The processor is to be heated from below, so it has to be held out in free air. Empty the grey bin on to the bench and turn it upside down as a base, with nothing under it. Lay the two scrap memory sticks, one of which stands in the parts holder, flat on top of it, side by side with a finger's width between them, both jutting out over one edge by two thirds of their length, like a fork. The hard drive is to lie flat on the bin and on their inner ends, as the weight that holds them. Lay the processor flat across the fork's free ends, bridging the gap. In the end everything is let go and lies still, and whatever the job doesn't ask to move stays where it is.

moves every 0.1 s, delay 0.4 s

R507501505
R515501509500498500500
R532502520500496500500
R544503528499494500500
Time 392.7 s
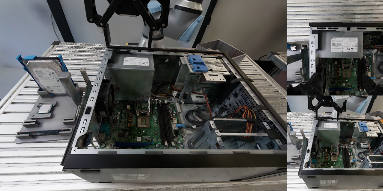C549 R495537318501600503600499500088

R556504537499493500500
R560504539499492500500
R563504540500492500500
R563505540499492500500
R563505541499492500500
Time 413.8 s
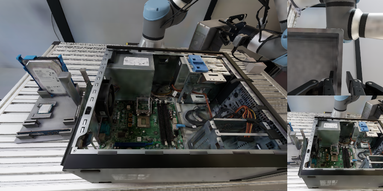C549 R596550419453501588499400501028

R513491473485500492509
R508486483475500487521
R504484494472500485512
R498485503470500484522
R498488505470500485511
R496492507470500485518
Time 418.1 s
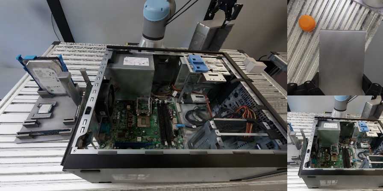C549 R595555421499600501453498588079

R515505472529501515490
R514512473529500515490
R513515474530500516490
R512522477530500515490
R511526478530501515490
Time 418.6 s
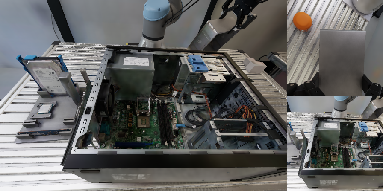C549 R602554408477587543459451577079

R511532480529500515490
R510535481529500515490
R508532485524500513490
R506527488519500510490
R505521491514500507490
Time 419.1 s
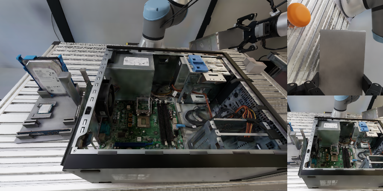C549 R607564399461554574475416548079

R504519492512500506490
R502511496507500503514
R501505498503500501509
R500500500500500500509
R500500500500500500505
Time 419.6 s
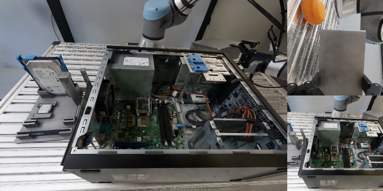C549 R610576393455523586489403520079

hold
hold
R500503500495500498500
R500506500490500495500
R501507499485500493500
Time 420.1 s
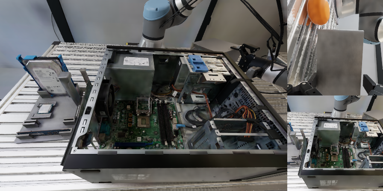C549 R610577393454520587490402518088

R501508498485500492500
R503507495484500492500
R504506492485500492500
R508498485481500491500
R510492481478501490500
R512481477473502489488
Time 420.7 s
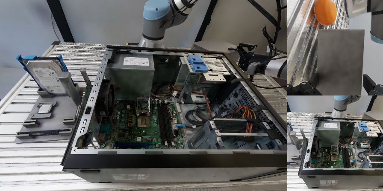C549 R610581392458541581481409536088

R513475475471503488488
R517477471470504488477
R519483468470504487489
R522493465470505487479
R523497463470505487490
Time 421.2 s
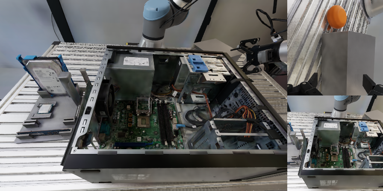C549 R615577383468573560469432567076

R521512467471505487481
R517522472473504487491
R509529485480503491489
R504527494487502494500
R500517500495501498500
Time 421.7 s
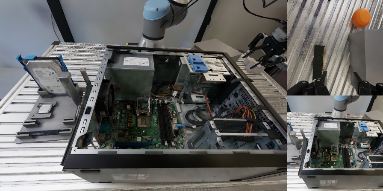C549 R625574368490598520465478591054

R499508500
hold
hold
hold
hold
